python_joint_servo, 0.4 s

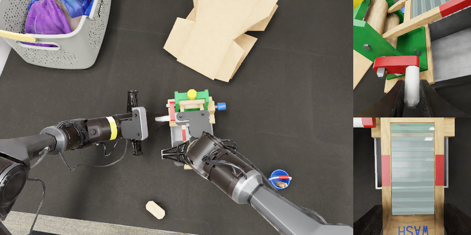R joints 52 104 -74 -15 54 47, 286 -36 126, 28 5 -96, 17 -99 0, 59. L joints -12 112 -45 64 -44 6, 370 69 90, 44 -75 -49, -85 -17 -50, 14. Camera 85 -12 854, 36 4 -93, 12 -99 0
right.servo_j([0.908, 1.819, -1.296, -0.255, 0.935, 0.825])
right.gripper.move(0.059)
left.servo_j([-0.218, 1.952, -0.793, 1.112, -0.764, 0.111])
left.gripper.move(0.014)

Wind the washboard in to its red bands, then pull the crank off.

right.gripper.move(0.048)
left.servo_j([-0.225, 1.957, -0.796, 1.093, -0.758, 0.118])
left.gripper.move(0.004)
